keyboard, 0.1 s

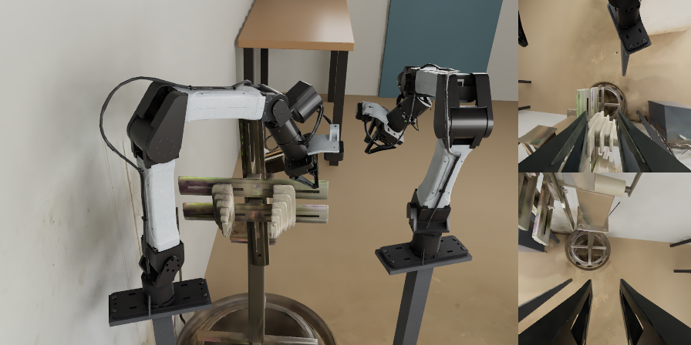R 293 647 1228, -55 80 25, 9 -24 97, 40. L 127 627 1030, 47 86 19, -7 25 -97, 39. Camera 1763, 0 51 86, 100 0 0

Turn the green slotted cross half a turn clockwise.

R> x1
